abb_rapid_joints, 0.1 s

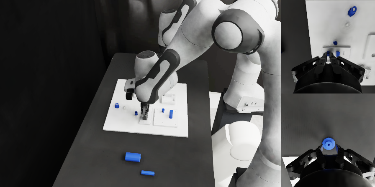R joints 0 9 -22 -151 10 160 12, 388 -424 58, 0 0 -100, -100 -3 0, 50. L joints -31 23 -2 -130 1 153 -81, 447 -40 41, 0 -1 -100, 3 -100 1, 9. Camera 345 798 880, 11 -76 -64, -99 -15 0
T_ROB_R: MoveAbsJ [-0.5,9.2,-22.0,-151.3,10.1,159.7,11.9], vmax, fine, tool0;
T_ROB_R: g_MoveTo 49.9;
T_ROB_L: MoveAbsJ [-31.2,23.2,-1.7,-130.3,1.2,153.5,-80.6], vmax, fine, tool0;
T_ROB_L: g_MoveTo 8.7;

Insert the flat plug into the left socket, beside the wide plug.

T_ROB_R: MoveAbsJ [-0.5,9.2,-22.0,-151.3,10.1,159.6,11.9], vmax, fine, tool0;
T_ROB_R: g_MoveTo 50.2;
T_ROB_L: MoveAbsJ [-31.2,22.7,-1.7,-130.4,1.1,153.2,-80.5], vmax, fine, tool0;
T_ROB_L: g_MoveTo 0.2;
